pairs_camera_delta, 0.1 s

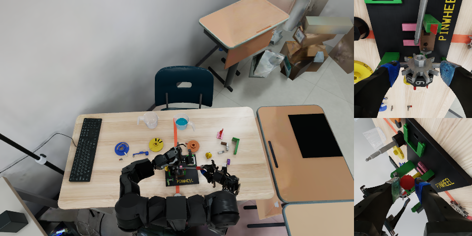R 134 275 1169, -67 -21 71, 11 92 37, 18. L -6 268 1159, 2 49 87, 8 87 -49, 56. Camera 1242, -2 -50 -87

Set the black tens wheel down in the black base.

R: position x=+0 y=+0 z=+0 rotation rx=+0.0 ry=-0.1 rz=+0.0 grip=-14 | L: position x=-2 y=+2 z=+0 rotation rx=+0.0 ry=-0.4 rz=+0.0 grip=-13
